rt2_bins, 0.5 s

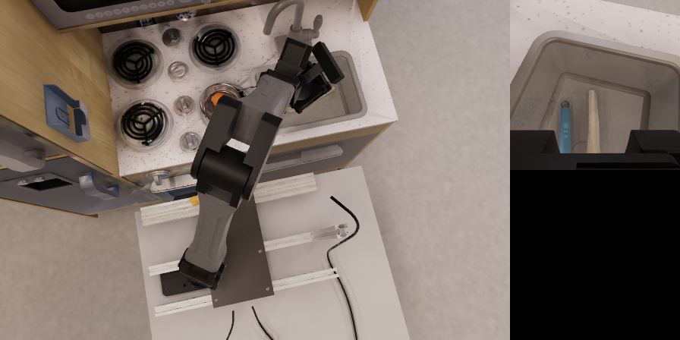R 364 -321 36, 17 -63 -76, -97 -26 0, 19. Camera 24 -116 901, 21 -4 -98, -20 -98 0

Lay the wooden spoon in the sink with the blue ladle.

0 126 130 122 129 130 128 255
